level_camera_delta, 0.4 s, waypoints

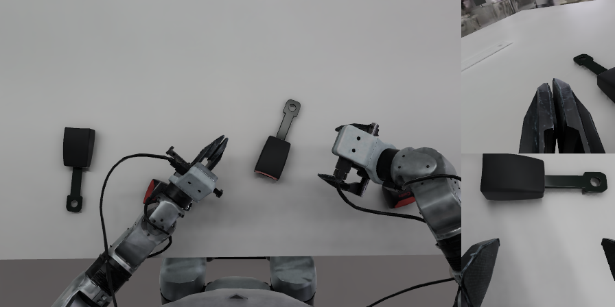R 172 653 84, -57 78 26, 40 -1 92, 81. L -22 644 104, 61 9 79, 74 27 -61, 0. Camera 721, -1 99 13, 100 1 0

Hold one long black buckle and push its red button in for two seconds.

R416504484517409480501 L501499500500500500500
